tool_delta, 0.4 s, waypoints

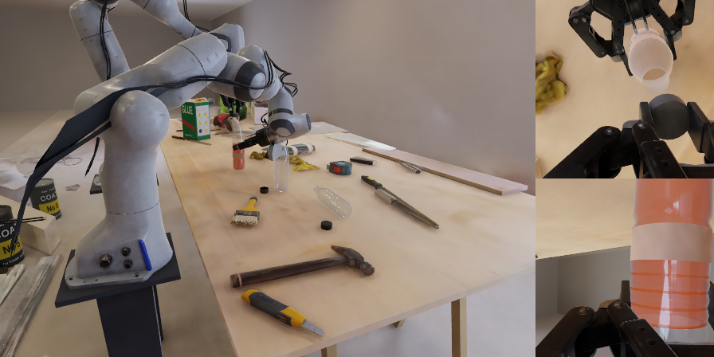R -130 346 1380, -85 38 37, -40 -1 -92, 55. L -140 204 1390, -1 100 0, -70 -1 -72, 32. Camera 450, 0 34 94, 100 0 0

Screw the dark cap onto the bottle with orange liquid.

R500500499500500500460 L503498497501501498468
